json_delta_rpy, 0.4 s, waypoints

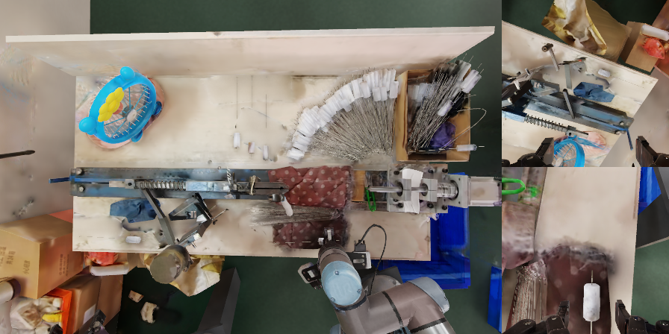R 240 -193 69, -3 -11 -99, -97 26 1, 52. L 372 356 416, 45 -1 -89, 0 100 -1, 87. Camera 533 -90 965, 1 4 -100, -34 -94 -5

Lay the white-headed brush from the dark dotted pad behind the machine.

{"right": {"position": {"x": -1.3, "y": -3.4, "z": -31.9}, "grip": 0.55}}
